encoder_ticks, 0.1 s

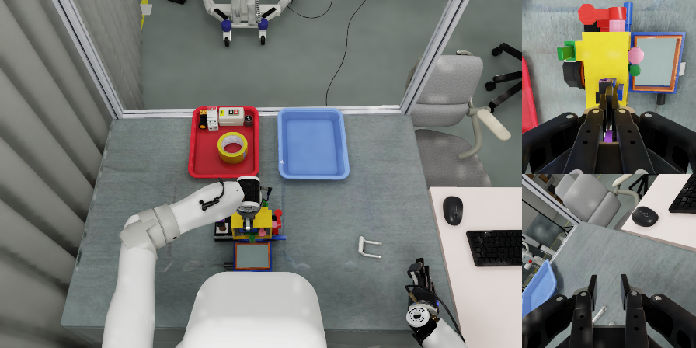R joints 19 -61 22 -100 -32 8 -34, 337 -494 139, 87 -30 -39, -49 -57 -66, 30. L joints -81 6 -91 -66 -21 -27 -76, 464 13 207, 16 1 -99, -99 -2 -16, 7. Camera -14 -23 1292, 49 0 -87, 1 -100 0
2266,1359,2303,913,1687,2144,1662,30,1122,2121,1009,1295,1804,1742,1186,7

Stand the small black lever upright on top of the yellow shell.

2121,1346,2396,936,1755,2261,1834,29,1123,2159,977,1167,1734,1859,1209,0
